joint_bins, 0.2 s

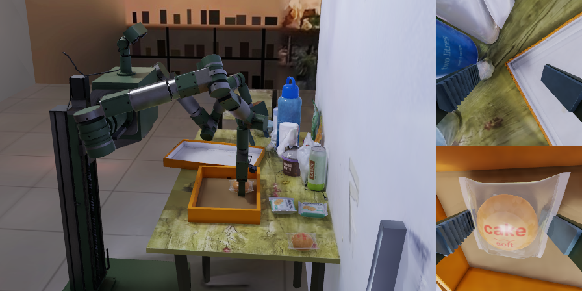R joints 16 101 -37 -74 123 50 67, 423 -5 23, -1 15 -99, 4 -99 -15, 86. L joints -122 -65 118 -130 -36 123 -5, 477 389 80, 33 -4 -94, -65 -73 -20, 86. Camera 516 -1777 835, -10 93 -34, 99 10 0

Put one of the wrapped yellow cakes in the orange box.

127 115 132 118 127 116 123 255 128 128 128 128 128 128 128 255
